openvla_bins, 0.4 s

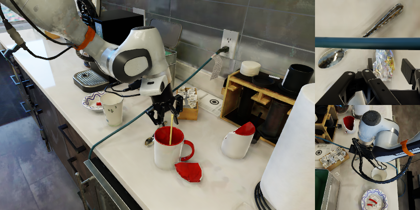R 44 71 769, 25 83 49, 86 -42 29, 50. Camera 533, 1 -83 -55

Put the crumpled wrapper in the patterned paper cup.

131 139 135 128 128 128 142
